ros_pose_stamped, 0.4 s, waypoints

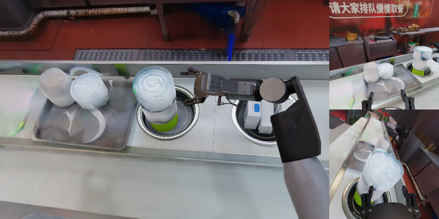R 525 -100 310, 24 92 -30, 90 -10 42, 70. L 256 434 371, 90 -33 -28, -35 -94 -1, 70. Camera 103 -189 961, 46 19 -87, 10 -98 -16
right_pose: {position: {x: 0.5253, y: -0.0999, z: 0.3100}, orientation: {x: -0.510, y: -0.625, z: -0.538, w: 0.245}}
right_gripper: {position: 0.0704}
left_pose: {position: {x: 0.2560, y: 0.4343, z: 0.3709}, orientation: {x: 0.788, y: -0.144, z: 0.589, w: 0.104}}
left_gripper: {position: 0.0704}

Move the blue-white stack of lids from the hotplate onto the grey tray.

right_pose: {position: {x: 0.5381, y: -0.0931, z: 0.3014}, orientation: {x: -0.486, y: -0.681, z: -0.510, w: 0.200}}
left_pose: {position: {x: 0.3475, y: 0.3468, z: 0.3775}, orientation: {x: 0.675, y: -0.171, z: 0.657, w: 0.290}}
